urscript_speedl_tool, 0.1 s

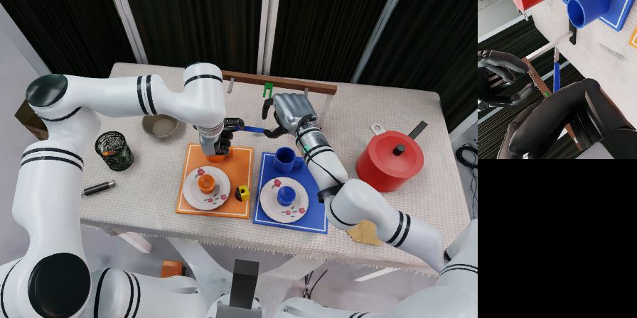R 67 618 425, -73 67 10, -11 -26 96, 27, tips -22 100 115, -40 122 135, -37 79 86, -44 88 62, -63 86 55. L 9 632 426, 75 36 56, -54 82 20, 7, tips 3 96 106, 24 107 136, 24 83 82, 40 84 70, 57 81 61. Camera 834, 0 88 47, 100 0 0

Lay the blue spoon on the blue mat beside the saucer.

speedl(in_tool([0.002, 0.000, 0.013, 0.00, 0.00, 0.00]), a=5) # right
rq_move(187) # right
set_thumb([0.000, 0.000, 0.000]) # right
set_index([0.000, 0.000, 0.000]) # right
set_middle([0.000, 0.000, 0.000]) # right
set_ring([0.000, 0.000, 0.000]) # right
set_little([0.000, 0.000, 0.000]) # right
speedl(in_tool([0.022, -0.018, 0.017, 0.00, 0.00, 0.00]), a=5) # left
rq_move(255) # left
set_thumb([0.000, 0.000, 0.000]) # left
set_index([0.000, 0.000, 0.000]) # left
set_middle([0.000, 0.000, 0.000]) # left
set_ring([0.000, 0.000, 0.000]) # left
set_little([0.000, 0.000, 0.000]) # left
